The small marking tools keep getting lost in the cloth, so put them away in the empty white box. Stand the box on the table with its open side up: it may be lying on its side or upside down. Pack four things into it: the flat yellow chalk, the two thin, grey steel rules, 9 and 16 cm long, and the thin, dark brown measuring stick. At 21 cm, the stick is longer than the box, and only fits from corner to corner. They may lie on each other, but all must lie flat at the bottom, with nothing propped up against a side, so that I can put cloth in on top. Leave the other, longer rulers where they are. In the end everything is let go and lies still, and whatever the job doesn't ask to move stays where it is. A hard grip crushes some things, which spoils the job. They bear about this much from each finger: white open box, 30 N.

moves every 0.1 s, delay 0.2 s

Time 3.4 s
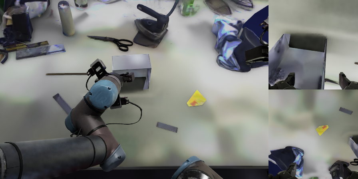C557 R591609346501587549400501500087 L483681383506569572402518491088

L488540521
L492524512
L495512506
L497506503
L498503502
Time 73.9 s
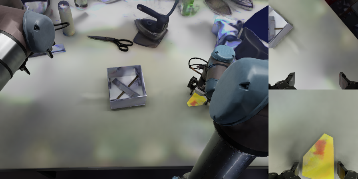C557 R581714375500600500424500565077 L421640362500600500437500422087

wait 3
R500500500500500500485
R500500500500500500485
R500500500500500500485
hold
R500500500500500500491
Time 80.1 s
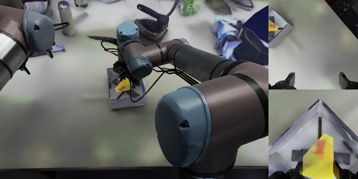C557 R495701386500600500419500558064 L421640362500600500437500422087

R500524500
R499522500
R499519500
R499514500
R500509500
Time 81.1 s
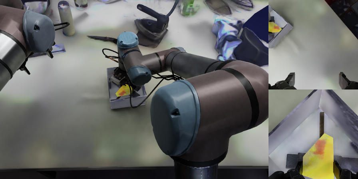C557 R495711386500600500419500558065 L421640362500600500437500422087

R500457500
R500436500
R500420501
R507416511500500500515
R514415521500500500515
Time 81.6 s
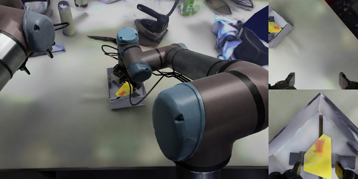C557 R495704386500600500419500559072 L421640362500600500437500422087

R514434521500500500515
R519435527500500500515
R522434531501500500509
R518448526
R514461519
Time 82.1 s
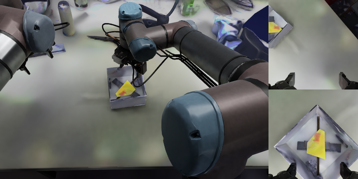C557 R498682391500600499419501559087 L421640362500600500437500422087

R508476511
R505486506
R503491503
R502494502
R501496501
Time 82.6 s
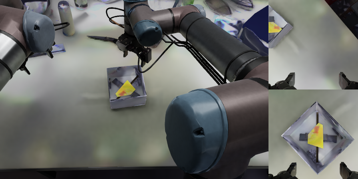C557 R502672396500600500419500559087 L421640362500600500437500422087

R500497501
R500499500
hold
hold
hold
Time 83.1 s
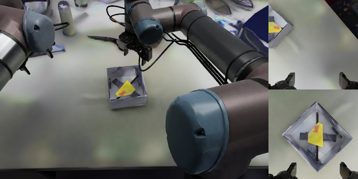C557 R502670396500600500419500559087 L421640362500600500437500422087

hold
hold
hold
hold
hold
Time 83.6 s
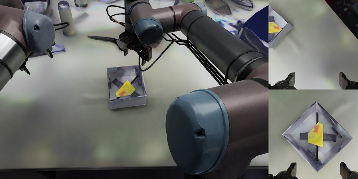C557 R502670396500600500419500559087 L421640362500600500437500422087

hold
hold
hold
hold
hold
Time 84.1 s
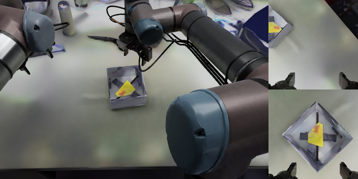C557 R503671396500600500419500559087 L421640362500600500437500422087

hold
hold
hold
hold
hold
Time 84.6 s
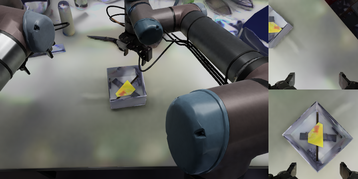C557 R502671396500600500419500559087 L421640362500600500437500422087

done
